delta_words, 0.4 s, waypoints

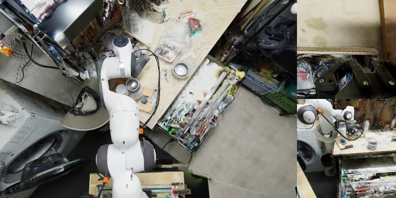R -118 986 405, 0 100 0, -56 0 -83, 28. Camera 1013, 0 97 23, 100 0 0

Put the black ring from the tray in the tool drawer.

R right 4 up 62 near 5 tipaway 0 close 28
